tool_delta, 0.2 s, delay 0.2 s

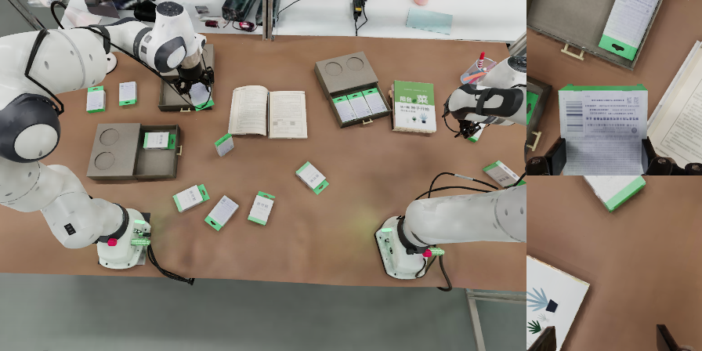R 722 927 548, 10 99 4, 33 1 -95, 88. L -242 860 650, -1 100 1, 91 1 42, 66. Camera 1073, 0 94 35, 100 0 0

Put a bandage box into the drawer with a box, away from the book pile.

R583599507494494565499 L619453522499499526501
